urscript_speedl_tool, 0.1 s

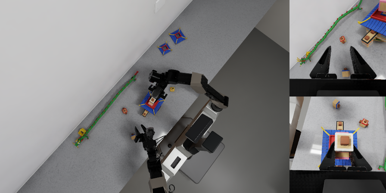R 51 1117 168, -41 65 -64, -83 2 55, 31. L -40 1091 -10, -47 43 77, 84 49 24, 45. Camera 1303, 0 99 17, 100 0 0

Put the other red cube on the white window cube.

speedl(in_tool([0.005, 0.005, -0.003, 0.00, 0.00, 0.00]), a=5) # right
rq_move(203) # right
speedl(in_tool([0.000, 0.000, 0.000, 0.00, 0.00, 0.00]), a=5) # left
rq_move(137) # left
